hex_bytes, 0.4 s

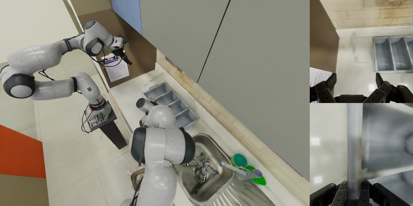R 35 960 532, 36 90 24, 75 -44 49, 22. L -204 616 826, 43 86 27, 51 2 -86, 89. Camera 1009, 0 82 57, 100 0 0

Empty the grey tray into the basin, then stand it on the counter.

8017FF8058048088035F4800800800800800800006
